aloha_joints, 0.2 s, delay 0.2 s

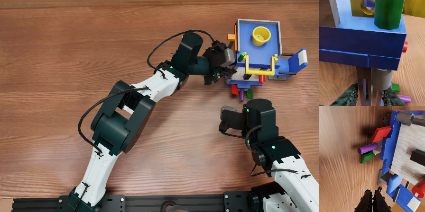R joints 13 56 23 -13 19 -83, 277 -245 108, 70 -19 -68, 70 3 71, 0. L joints -35 133 89 21 49 19, 404 -195 134, 6 -96 -27, -100 -6 -1, 21. Camera 18 46 899, 33 -1 -95, -3 -100 0
[-0.614, 2.326, 1.548, 0.358, 0.847, 0.325, 0.24, 0.235, 0.974, 0.397, -0.224, 0.340, -1.441, 0.00]

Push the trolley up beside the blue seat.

[-0.638, 2.359, 1.594, 0.349, 0.866, 0.326, 0.19, 0.235, 0.974, 0.397, -0.223, 0.340, -1.441, 0.00]
